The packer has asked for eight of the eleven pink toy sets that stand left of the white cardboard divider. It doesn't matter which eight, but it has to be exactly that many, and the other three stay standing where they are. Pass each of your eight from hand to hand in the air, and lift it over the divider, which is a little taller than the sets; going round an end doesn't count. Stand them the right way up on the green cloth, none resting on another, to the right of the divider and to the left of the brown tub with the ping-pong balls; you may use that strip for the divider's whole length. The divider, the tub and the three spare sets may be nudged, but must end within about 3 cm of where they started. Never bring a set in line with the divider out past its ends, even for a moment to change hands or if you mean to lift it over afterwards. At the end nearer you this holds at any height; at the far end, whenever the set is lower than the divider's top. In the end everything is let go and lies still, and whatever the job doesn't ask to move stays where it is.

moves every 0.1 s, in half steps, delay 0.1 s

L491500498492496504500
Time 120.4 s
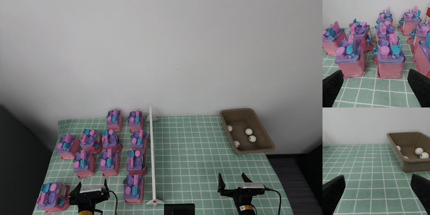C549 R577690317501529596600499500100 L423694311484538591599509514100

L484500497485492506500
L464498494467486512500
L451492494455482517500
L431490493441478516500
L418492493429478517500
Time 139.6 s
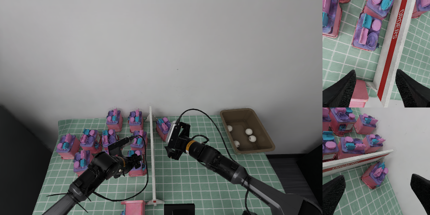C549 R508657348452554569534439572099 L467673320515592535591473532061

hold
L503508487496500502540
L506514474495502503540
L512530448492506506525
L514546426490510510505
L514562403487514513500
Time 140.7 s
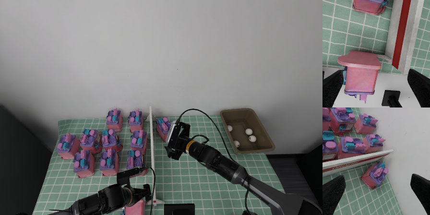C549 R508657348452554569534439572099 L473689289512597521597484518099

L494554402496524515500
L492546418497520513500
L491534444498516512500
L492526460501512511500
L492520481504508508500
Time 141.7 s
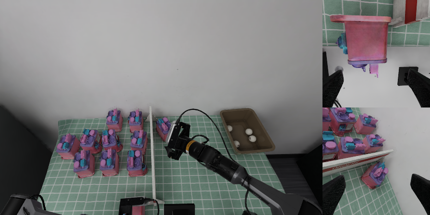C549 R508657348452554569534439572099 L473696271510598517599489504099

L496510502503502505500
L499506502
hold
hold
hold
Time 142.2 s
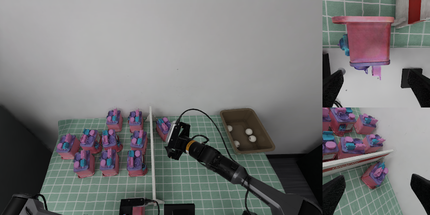C549 R508657348452554569534439572099 L472697272508598518600491503099

hold
L499512502
L496524505500502503500
L495544509502502504500
L497556513505502504500
L499558514506500505500
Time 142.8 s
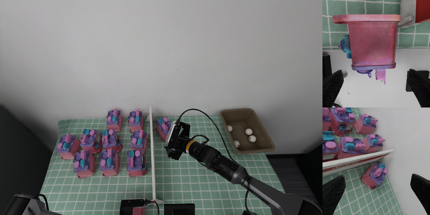C549 R508657348452554569534439572099 L471702272505598519600495502099

L501556514506500502500
L502542510
L504530508503498500500
L505514507
L505506504
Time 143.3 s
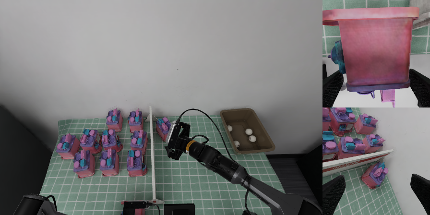C549 R508657348452554569534439572099 L470713274501597523600498500099

L503502503
hold
hold
hold
R505498497498500499500 L500500503500500500461
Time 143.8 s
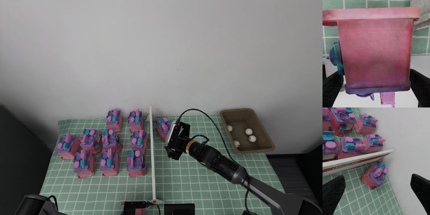C549 R508657348452554569534439572099 L470713274501597523600499501099

R511498493495500496500 L502500501500500500461
R523496485491496492500 L500500500500500500475
R532490477486494491500 L500500500500500500484
R543482466483488489500 L500486500500500500484
R550482458480482489500 L500472500500500500484
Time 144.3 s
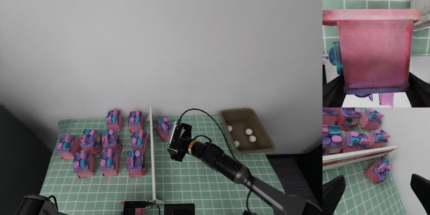C549 R513658345453562563528443577099 L470713275501597523600498501077

R552484449479474491500 L502448504500498497490
R550484445479466494500 L501424508498494496490
R540484448484466497500 L493414533496480489490
R531484453487466500500 L487414557494468482490
R519486464493474502500 L482414579495460475490
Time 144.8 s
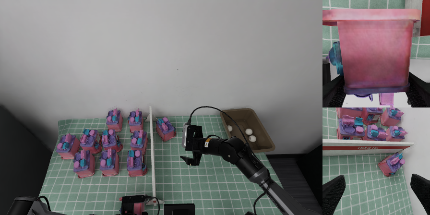C549 R523656336446572543509454588099 L470701280503597522599494512077

R514486473497480503500 L485412588498460470490
R508488484500488503500 L485406594504460467490
R505490491500494503500 L486402597508460468490
R501492496 L497396598509462461490
R501492496 L507394599510464456490
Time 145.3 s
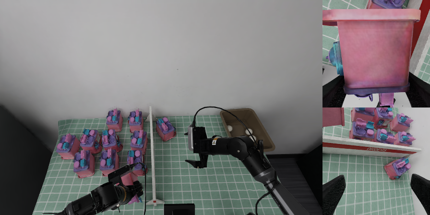C549 R524655333441572537502456590100 L466685301514596526586475544077

R500494497 L540394590504472444490
R500494497 L573396585502478432490
R500494497 L600404576497486425490
R501494498 L614410572490490420490
R501496498 L618420568484490418490
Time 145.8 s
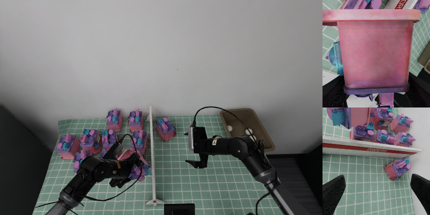C549 R524654332441572537502456590100 L475670316542586528562450561077

L616424563479490415490
L612434562469488415490
L607442561463486416490
L592450555464486424490
L580452550465486433490
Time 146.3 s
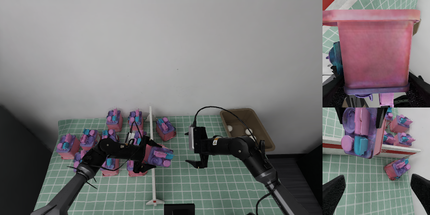C549 R525654332441571537502456590100 L499663329582555515521447582077

L559460535473490447490
L541466526483492461490
L524470512493496477490
L513472506500498484490
L509474502503500490490
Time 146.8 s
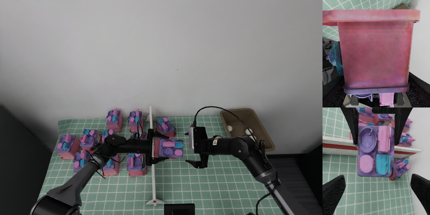C549 R525654332441571537502456590100 L506662335591539515504456590077

L506474499503500493490
L506476499503500493490
L507476498503500493490
L505478497505502494490
L504482498504502495490
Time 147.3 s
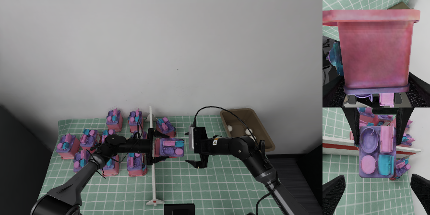C549 R525654332441571537502456590100 L506661336592537515502457590077

L503486497
L503488497
L501490496
L501492496
L501494496
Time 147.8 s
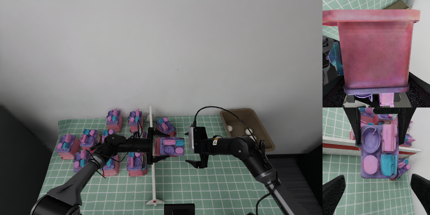C549 R525654332441571537502456590100 L506659336592535515502456590077

L501496496
hold
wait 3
R493508505
R487516510498502499500
R474532523
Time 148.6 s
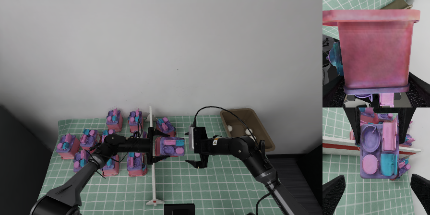C549 R524654332440571537502455589100 L506659336592535515502455589077

R462550534496506499500
R463560539497506497500
R465560536497506497500
R475548531498506496500
R481538523498504496500
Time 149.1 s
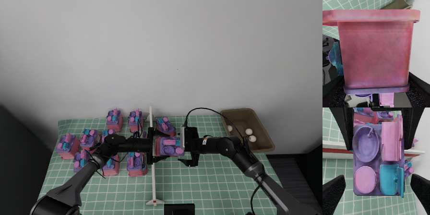C549 R517661337441572537504457590100 L506659336592535515502455589077

R490526515
R497520510
R499516507
R499514507
R499516507
R499516507
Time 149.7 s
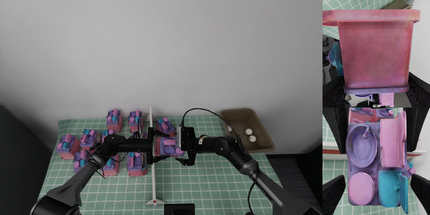C549 R515664339441572537504457590100 L506659336592535515502455589077

R501512506
R500508503
hold
hold
R500500500500500500461
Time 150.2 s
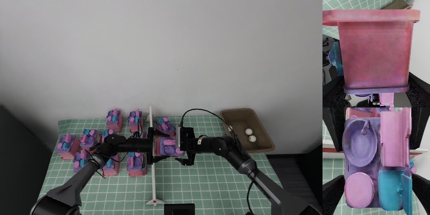C549 R516665339442573537504458590100 L506659336592535515502455589077

R500500500500500500461
R500500500500500500475
R500498503502502501485
R500498503502502501485
R500498503502502501485
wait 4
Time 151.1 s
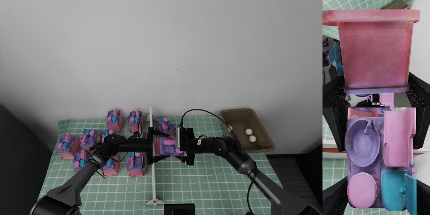C549 R515666339442573537504458591076 L506659336592535515502455589077

hold
hold
L501500498500500500524
L501500498500500500524
L500502500500500500516
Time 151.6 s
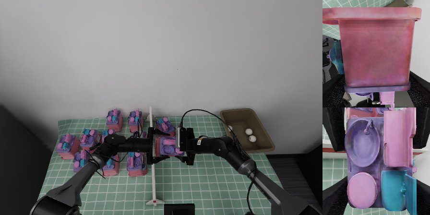C549 R515666339443573537505457590076 L507658335593535515503455589091

R500496497 L498506506
R500498497 L497506507
R498498496 L497506507
R498498496 L498506506
R513498497 L483500505
R527498499 L467496502
R549502506496502499490 L441486493499496502500
R561504511493506499490 L420476484
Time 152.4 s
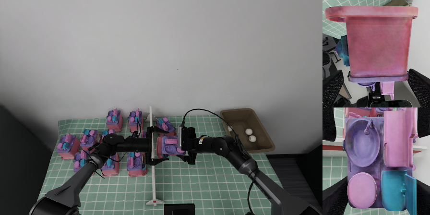C549 R519666341444573538505457590076 L503656336593534516501454589099

R565516537479524501490 L417492481507496516500
R563526562467540502490 L421510482514496530500
R558536591456560503490 L428548490528504554500
R558544612451572504490 L431576496537512574500
R559550620453580503490 L432596504545526588500
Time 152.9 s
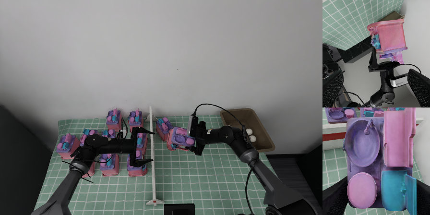C549 R530670353452580537528473592076 L489657333585548520510447584099

R558552622456582503490 L432600514550534597500
R555554622463584504490 L431602521551546599500
R554556621466584503490 L430604526550552600500
R545564619473582504490 L430604528543560599500
R537572616477580502490 L432600530539566598500
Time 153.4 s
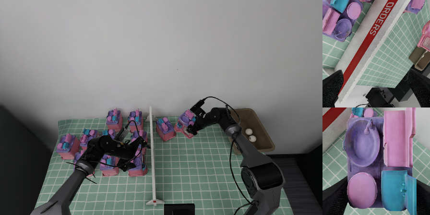C549 R541684381474590536579499561076 L475680333541589521573454550099

R519584600483568499490 L439588528530564586500
R503594585485556496490 L447576524525558574500
R489594555489534494490 L461556520517544555500
R479590532492518494490 L473542517511534540500
R486574514497506495490 L486524514507520523500
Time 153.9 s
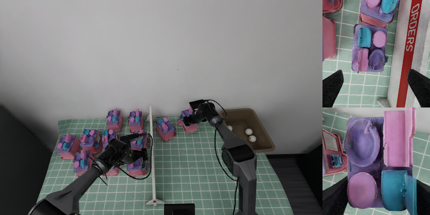C549 R542702397488594532596503529076 L466693335507597524598489515099

R494558513 L494514511506512512500
R500538510 L498508509505506507500
R502530507 L499508507505504504500
R503516505 L499508507503504503500
R502506504 L499506507
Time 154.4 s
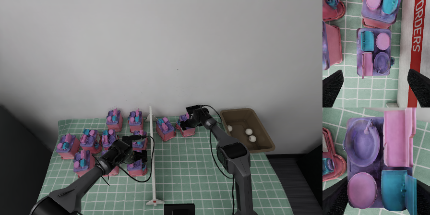C549 R540714398489594531596502528076 L464694336502597526599495509099

L501504506
L499504504
R503500503
R503500503
hold
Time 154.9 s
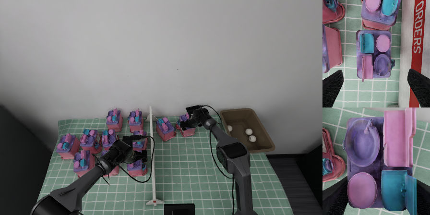C549 R541714398489594532596501528076 L464695337502596527600496508099

hold
hold
hold
hold
hold
R500500500500500500525 L501512496494500501500
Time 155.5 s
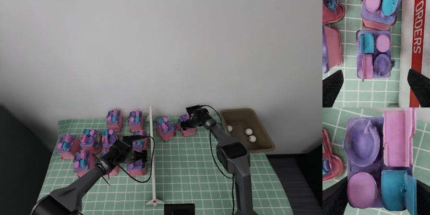C549 R541714398490594532596501528076 L464695337502596527600496507099

R500500500500500500525 L501526493489502501500
R500500500500500500517 L502552488480502499500
L500572484474502497500
L500576490483500496500
L501570498491498498500
